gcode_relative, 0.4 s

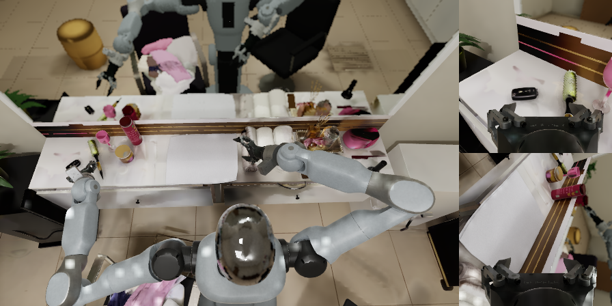R 448 -18 261, 51 59 -63, 48 41 78, 91. L 456 740 99, 64 51 -57, 63 -78 1, 93. Camera -102 38 1234, 48 -2 -88, -3 -100 0

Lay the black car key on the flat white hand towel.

T1 G91 G1 X0.0 Y0.0 Z0.0 A0.0 B0.0 C0.0 S91.9
T2 G91 G1 X0.7 Y1.7 Z1.5 A0.1 B-0.1 C0.6 S95.9
